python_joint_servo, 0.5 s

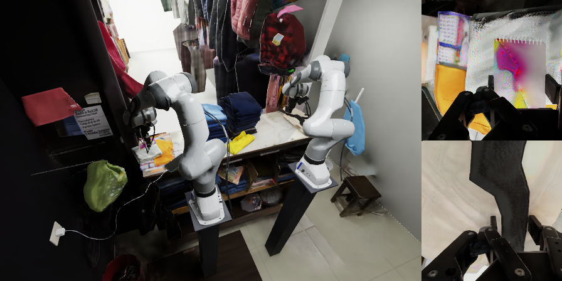R joints -22 33 -1 -111 0 144 -44, 572 -593 33, 0 0 -100, -37 93 0, 43. L joints 27 18 0 -125 9 141 99, 486 613 89, -7 7 -99, 98 21 -5, 65. Camera -603 512 999, 71 -23 -66, -31 -95 0
right.servo_j([-0.389, 0.579, -0.016, -1.939, 0.002, 2.514, -0.770])
right.gripper.move(0.043)
left.servo_j([0.470, 0.320, 0.001, -2.178, 0.159, 2.462, 1.730])
left.gripper.move(0.065)

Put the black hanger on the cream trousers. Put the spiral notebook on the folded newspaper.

right.servo_j([-0.389, 0.581, -0.017, -1.935, 0.002, 2.510, -0.770])
right.gripper.move(0.058)
left.servo_j([0.485, 0.412, 0.002, -2.186, 0.176, 2.573, 1.757])
left.gripper.move(0.026)
